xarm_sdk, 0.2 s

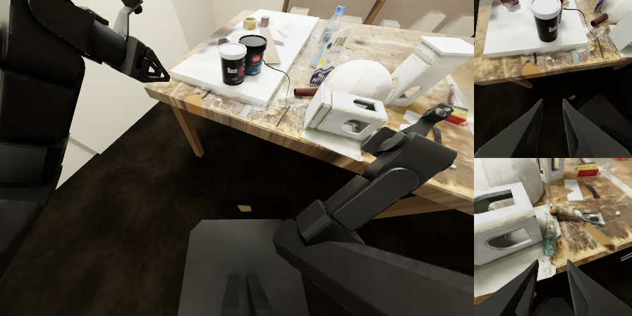R 440 -398 74, 55 -53 -64, -70 -71 -1, 45. L 569 216 210, 53 -38 -76, -58 -81 0, 32. Base. Camera 216 26 392, 51 0 -86, -1 -100 0
right.set_servo_cartesian([439.9, -398.3, 74.0, -179.5, -50.1, -44.7])
right.set_gripper_position(379)
left.set_servo_cartesian([569.1, 216.3, 210.2, 179.7, -40.9, -35.4])
left.set_gripper_position(271)
base.move(0.0, 0.0, 0.0)

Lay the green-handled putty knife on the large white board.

right.set_servo_cartesian([452.6, -401.6, 55.3, -178.1, -48.8, -46.7])
right.set_gripper_position(395)
left.set_gripper_position(276)
